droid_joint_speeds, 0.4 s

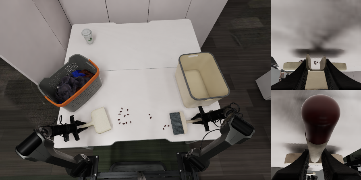R joints -43 118 -58 28 66 24, 238 -393 39, -2 63 -78, -100 -6 -2, 21. L joints 47 109 -38 -50 57 -25, 231 342 56, 27 -65 -71, 92 38 0, 28. Camera 10 5 1005, 45 -1 -89, -4 -100 -1

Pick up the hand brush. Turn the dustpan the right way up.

[0.00, -0.01, 0.01, 0.00, -0.01, -0.01, 1.00, 0.00, 0.00, 0.00, 0.00, 0.00, 0.00, 1.00]
